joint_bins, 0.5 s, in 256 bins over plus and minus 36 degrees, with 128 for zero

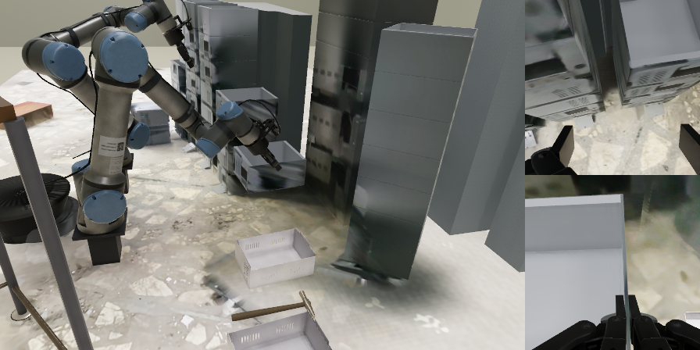R joints -73 -105 -123 -2 86 9, 633 -219 293, 63 11 -77, 12 -99 -5, 5. L joints -46 -53 -112 -84 71 41, 374 307 565, 49 1 -87, -2 -100 -2, 88. Camera 244 -1444 910, 23 86 -45, 97 -24 3

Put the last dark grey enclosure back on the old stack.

142 169 167 47 119 139 0 128 128 128 128 128 128 255
